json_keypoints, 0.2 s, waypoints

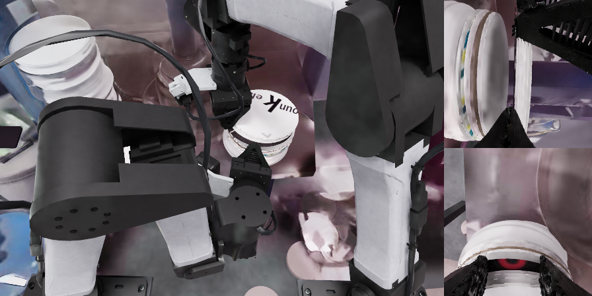R 313 1 106, -5 3 -100, 98 20 -5, 40. L 245 -52 93, 98 -17 -7, 6 -6 100, 1. Camera -82 -3 552, 58 2 -81, 2 -100 -1
{"right": {"points": [319.1, -3.4, 225.5, 283.1, -5.2, 107.2, 342.1, 6.5, 104.4]}, "left": {"points": [127.4, -31.5, 100.6, 246.1, -52.3, 103.3, 244.9, -50.9, 82.3]}}

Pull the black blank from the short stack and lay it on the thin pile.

{"right": {"points": [312.3, -8.4, 224.5, 276.5, -10.9, 106.1, 335.5, 0.7, 103.3]}, "left": {"points": [118.2, -25.4, 101.7, 238.5, -28.2, 105.3, 237.5, -27.3, 85.3]}}
